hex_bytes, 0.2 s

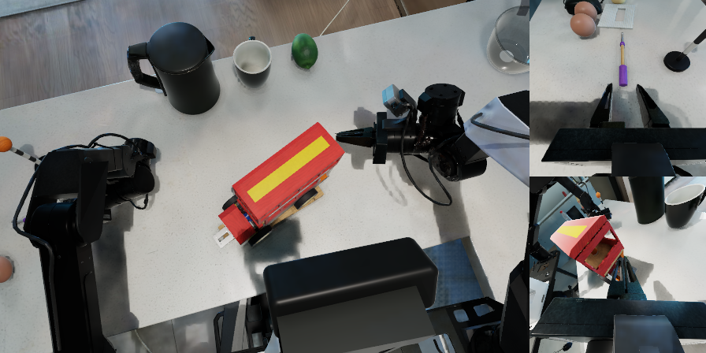R 156 660 261, -96 26 11, 23 49 84, 0. L -417 779 144, -86 47 -19, -20 2 98, 37. Camera 816, 0 96 27, 100 0 0

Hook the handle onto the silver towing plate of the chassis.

800800800800800800FFF8018018F4800800800A3F
